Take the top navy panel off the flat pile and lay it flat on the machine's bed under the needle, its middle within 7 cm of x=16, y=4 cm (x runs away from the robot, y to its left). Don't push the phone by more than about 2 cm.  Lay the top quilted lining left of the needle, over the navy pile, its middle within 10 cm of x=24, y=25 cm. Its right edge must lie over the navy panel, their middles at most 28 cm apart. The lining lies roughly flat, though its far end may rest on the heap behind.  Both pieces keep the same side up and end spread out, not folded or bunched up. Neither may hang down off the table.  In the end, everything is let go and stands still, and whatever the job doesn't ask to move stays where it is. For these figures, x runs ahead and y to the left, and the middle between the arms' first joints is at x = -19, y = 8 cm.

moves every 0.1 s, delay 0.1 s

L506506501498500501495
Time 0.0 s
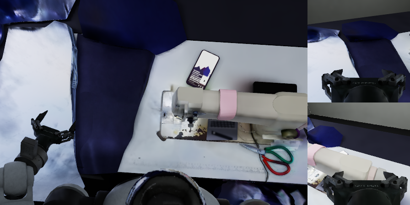C574 R620780315474559576594500533102e609741174 L422814330526559576594502466102e408766183

L511511503496501501495
L522516505493502502482e472501516
L526521506491502503484e465502523
L531521505491503502489
L530520504491503502483
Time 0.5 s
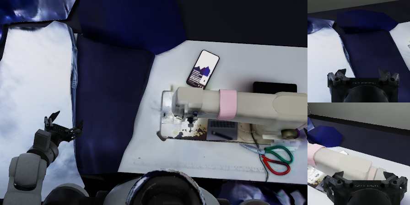C574 R620780315474559576594500533102e609741174 L429822331524569569594502465085e398766190

L531523500490503503486e421461560
L531524498489503503490e434471571
L520515498493503502500
L520512498495502503487
L526518495492501503487e476499558
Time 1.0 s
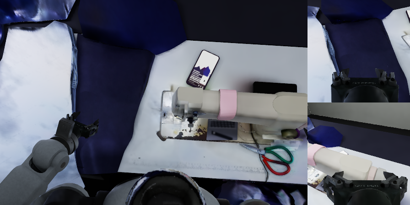C574 R620780315474559576594500533102e609741174 L443833331521580557593502463067e370755220

L533519495491503502491e477500572
L519511498495502502500
L518510495495502502491
L527512490493501502491e499514544
L532513489492502502494e502517553
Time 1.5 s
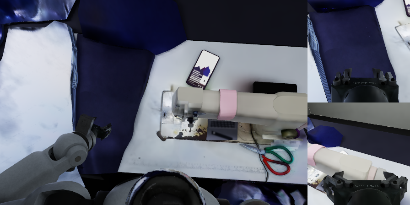C574 R620780315474559576594500533102e609741174 L456840327519587545592500460052e366759243

L519508493495502502500
L519507493496501502493
L526510488494501502493e512522531
L530509487494502501495e514522533
L519506492496501501500
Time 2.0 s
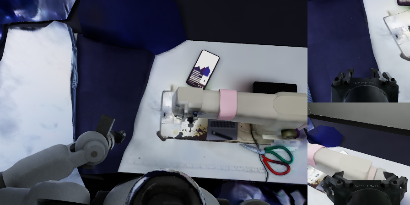C574 R620780315474559576594500533102e609741174 L467844322517592536591500458045e370767259

L515508494
L513509495e508509515
L512509494499500501500e505503518
L508507496
L507506496499501500500
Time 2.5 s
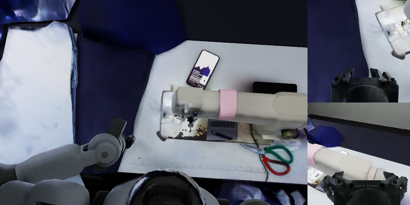C574 R620780315474559576594500533102e609741174 L475848318516593533591499458044e375773267

L505505498e501498513
L505504499499500500500e501495518
L504504498
L503504498
L505504498e503498514
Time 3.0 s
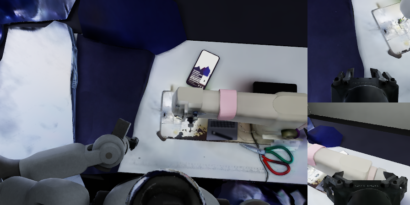C574 R620780315474559576594500533102e609741174 L477849317516593532590499457044e376773271

L503503499e501493518
hold
hold
hold
hold
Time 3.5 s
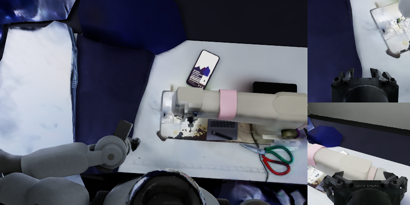C574 R620780315474559576594500533102e609741174 L478850316516593532590499457044e376771275

L499503500499500501500
L499505500
L500504501
L500505500e499491513
L500506500e499489516
L498505501
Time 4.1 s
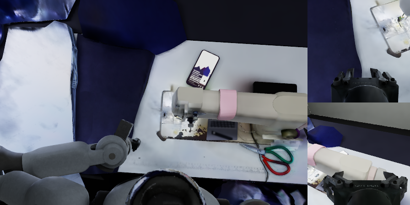C574 R620780315474559576594500533102e609741174 L478853316516594531590499457044e377770278

L499505500
L500506500
L500506500e501495509
L500500500
L500500500
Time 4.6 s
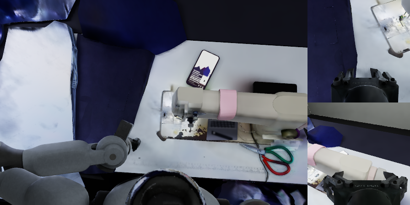C574 R620780315474559576594500533102e609741174 L478854317516594531591499457044e377768281

hold
hold
L500500500
L500498500e499499499
L500498500501500500460
L500499500501500499460
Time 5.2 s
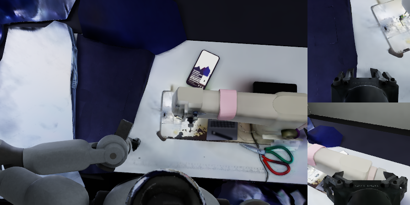C574 R620780315474559576594500533102e609741174 L478854317515594532590500457039e377768282

L501499499500500499468
L500499499500500500487
L501499499500500500491
L502499500500500499491
L501499500500500500491
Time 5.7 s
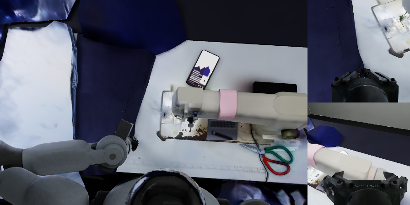C574 R620780315474559576594500533102e609741174 L478854317516593532590499457010e376768281

hold
hold
hold
hold
L505500500500499499491
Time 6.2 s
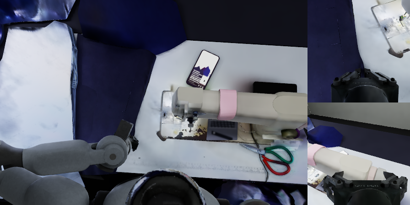C574 R620780315474559576594500533102e609741174 L478854317515593532591499458010e378769282

L509500500500498499491
L520500500499495499491
L528501500499493499491
L535501501500493499491e534529521
L534502500499492499491e537528521
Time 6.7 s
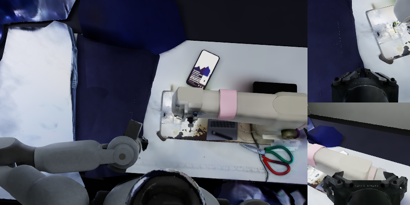C574 R620780315474559576594500533102e609741174 L489853316515593533594497466010e387778287

L529501501499494499491
L529502501500493500491
L532503502500492500491
L531503500499493499491
L526503504501493500491
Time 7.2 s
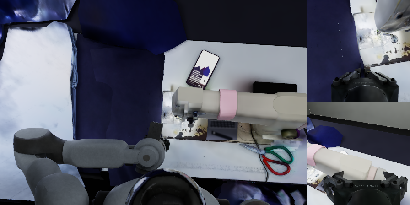C574 R620780315474559576594500533102e609741174 L507853315513594533598494479010e407785299

L530503503501493500491
L528503503500494500491
L527502505501494500491
L530503503501493500491e546481531
L526502503501495500491
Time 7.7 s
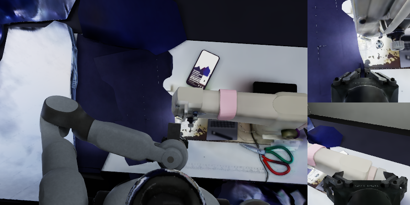C574 R620780315474559576594500533102e609741174 L523853314511593534599491492010e427776318

L524502505501496500491
L523503503500495500491e534489513
L524501503500496500491e533488512
L515501505501497501491
L511502504
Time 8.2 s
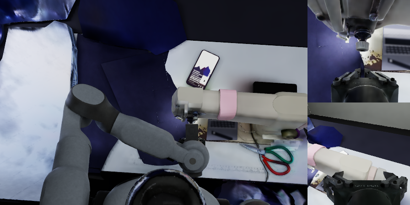C574 R620780315474559576594500533102e609741174 L535853314510593535600490498010e444771325

L510502503501498500491e516492506
L510501502500497500491e516489507
L508500503
L506501503
L506501502501499500491
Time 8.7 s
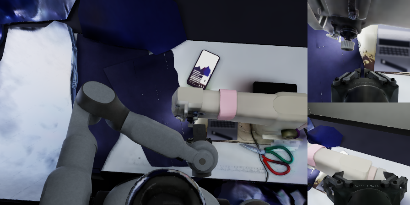C574 R620780315474559576594500533102e609741174 L539854315509593535600490501010e450769326

L506501501e511493504
L506501501500498500491e511491504
L505500503
L503500503
L500501502
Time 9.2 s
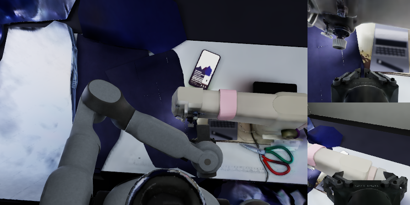C574 R620780315474559576594500533102e609741174 L542854314508593535599490503010e454767327

L500501502
L500500502
hold
hold
hold
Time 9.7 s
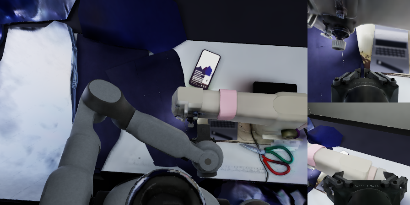C574 R620780315474559576594500533102e609741174 L542854315508593535599490503010e455767327

hold
L500500500500500500516
L500500500500500500516
L500500500500500500513
hold
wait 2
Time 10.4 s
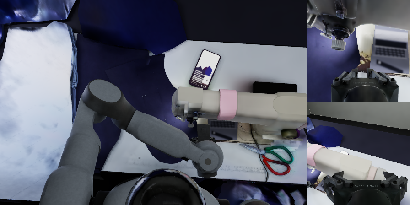C574 R620780315474559576594500533102e609741174 L542854315508593535599490503024e454766327

hold
L498491500
L497483500500502500500
L481475500500504500500
L464472500500505501500
L459480500500504501506e462472511
L464489498500504500506e465474507
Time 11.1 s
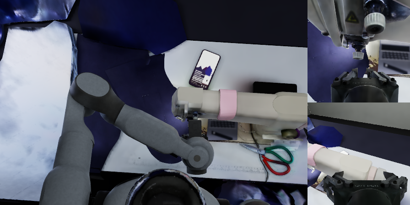C574 R620780315474559576594500533102e609741174 L531844317509593535600491498025e444759330

L463495499500504500500
L474496498
L474496499
L470495501500502500500e472476501
L463495502500503501500e467470500
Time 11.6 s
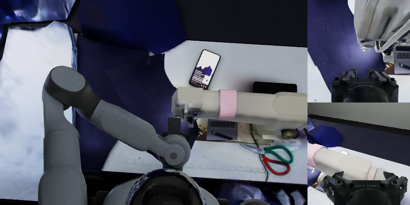C574 R620780315474559576594500533102e609741174 L515842318510593535599492494029e428751331

L475495501
L473497500499501501506
L469497501500501500506
L462496503e464476489
L474497499e478477494
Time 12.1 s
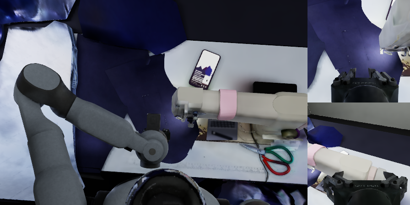C574 R620780315474559576594500533102e609741174 L499840321510593535599492492034e412741329

L474496502499501501500
L469497503
L463497505500499501500
L475498502
L475498502500500501506
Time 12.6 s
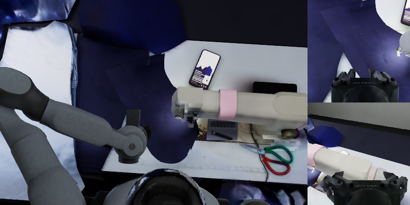C574 R620780315474559576594500533102e609741174 L485839323509593535600493493034e397732321

L470497505500500501506
L464497506500498501500
L475497504
L475498504
L470497506500499501500
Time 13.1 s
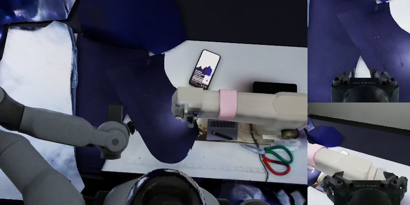C574 R620780315474559576594500533102e609741174 L471838327508593535600494493040e383727310

L463498507
L476498504e477502468
L475498504499498501505e478504465
L470497506499498501506
L464497509
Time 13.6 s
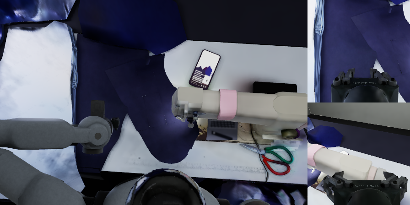C574 R620780315474559576594500533102e609741174 L455837331505594534600496496044e370726293

L474498507501498500500
L474499506
L469498506500498501500
L462498509500497502500
L474498507
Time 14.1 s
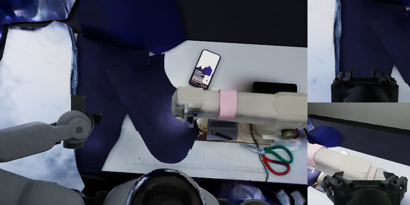C574 R620780315474559576594500533102e609741174 L442836334503594535600497498045e363725276

L473500507500498501505
L469500507500498501505
L465500509
L474499507
L479503506
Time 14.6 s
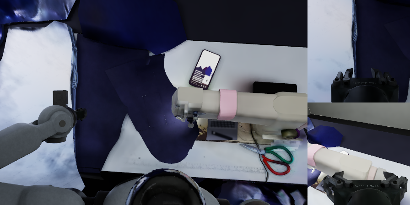C574 R620780315474559576594500533102e609741174 L426836338501594535600499500049e360726262

L483506505
L484508503
L488507501
L490506500
L491505500
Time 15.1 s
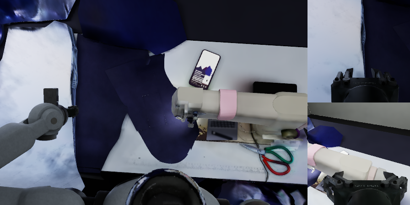C574 R620780315474559576594500533102e609741174 L421838341501593536600498500049e359727258

L492505499500499501500
L493505499
L494504499
L493504500
L495503499
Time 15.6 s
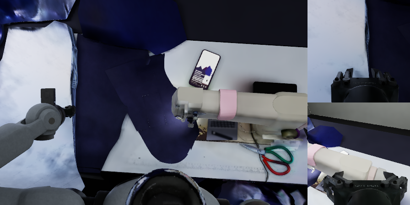C574 R620780315474559576594500533102e609741174 L418840341501593536600499501049e359727257

L497502498
L499502498
L499502498
hold
hold
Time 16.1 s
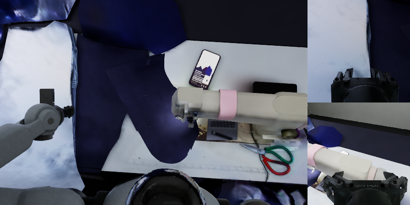C574 R620780315474559576594500533102e609741174 L417841341500593536600499501049e359727257

hold
L501502500
L502504501499499500500
L502505501
L501505501
L500507499
L501506500
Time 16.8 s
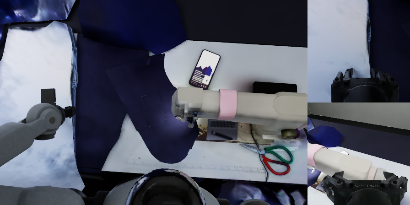C574 R620780315474559576594500533102e609741174 L417843341500594535600499502049e359726260

L500506500
L501506500
L500507500
L500500500
L500500500
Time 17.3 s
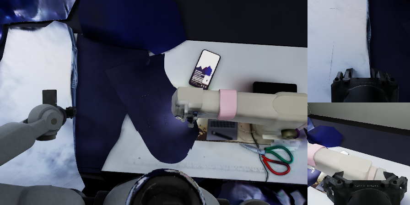C574 R620780315474559576594500533102e609741174 L417845341500594535600499502050e360726262

hold
hold
L500498500
L500497500
L501497500500500500460
L501498501501500500460
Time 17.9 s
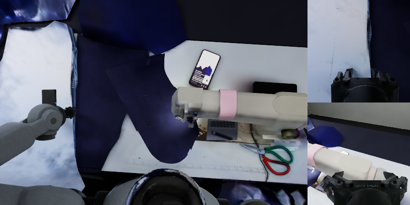C574 R620780315474559576594500533102e609741174 L417845341500594535600500502045e360726261

L502498501501500500461
L502499500500500500479
L501499500500500500492
L501499500500500500492
L501499500500500500492
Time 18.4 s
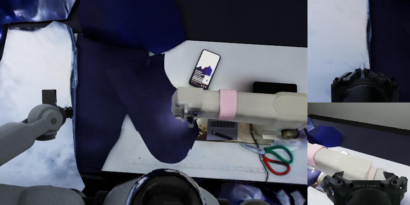C574 R620780315474559576594500533102e609741174 L417845341499594535600500503009e359726261

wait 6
L503496501
L506492502500500499492
L516483504501501497492
L522476505501501496492
L529477507500501495492
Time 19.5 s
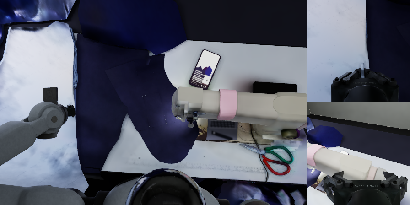C574 R620780315474559576594500533102e609741174 L423839342503594535600496502009e360726262

L532481508500501496492
L533484508501501496492
L535490508501502496492
L535496508501502496492
L536499508500502496492
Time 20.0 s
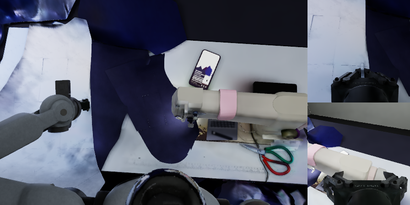C574 R620780315474559576594500533102e609741174 L440832346510593536599489500009e362725272

L536501506500502495492
L535501508500502495492e508507527
L534502508500501496492e509510527
L520502506
L520502505500501498492
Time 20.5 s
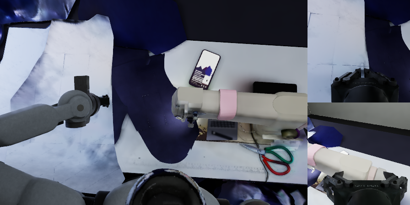C574 R620780315474559576594500533102e609741174 L457832348519592535598481497009e367726286

L527503507500501497492
L535502509500502496492
L520502505
L520503506500500498492
L528505508500500497492
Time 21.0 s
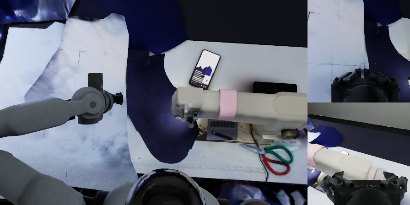C574 R620780315474559576594500533102e609741174 L470832350524591534597477496009e372728296

L535505509500502497492e516515525
L519503506e508513512
L520504505500500498492
L528506508500500498492
L535508508500501497492
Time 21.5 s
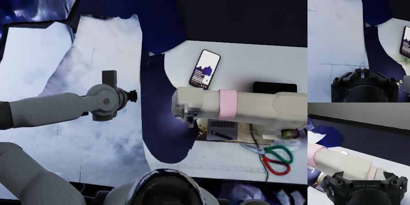C574 R620780315474559576594500533102e609741174 L485834352529590533596472493009e380732306

L519505507
L518507506
L527509508500501499492
L535510508e523521519
L529515509500500498492e521524515
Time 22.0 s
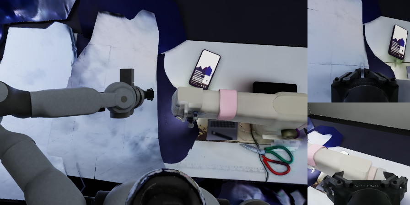C574 R620780315474559576594500533102e609741174 L499837355531589533595470491009e390737316

L524518507
L516518507
L513514505
L507514504
L503514502
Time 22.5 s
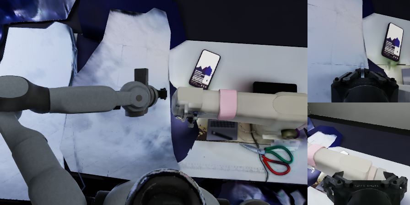C574 R620780315474559576594500533102e609741174 L509844357533589532594468491009e398744320

L501514501500500500492
L501512501e501510498
L500510501e501509498
L501508501
L501507501
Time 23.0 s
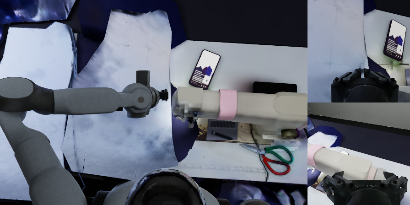C574 R620780315474559576594500533102e609741174 L510849357533589532594468491009e400747321

L501508501
L501507501
L500505501
L499503500
L499503500
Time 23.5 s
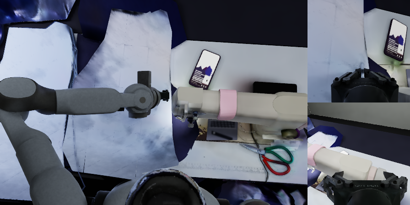C574 R620780315474559576594500533102e609741174 L510850357533589532594468491009e401748321

L499503500
L499503500
hold
hold
hold
hold
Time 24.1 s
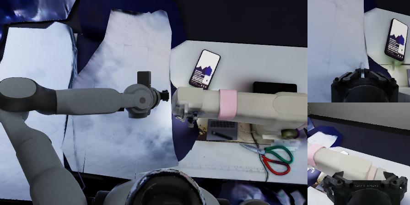C574 R620780315474559576594500533102e609741174 L510851357533589532594468491009e401748321

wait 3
L500500500500500500516
L500500500500500500516
L500500500500500500513
L500499500500500500505
hold
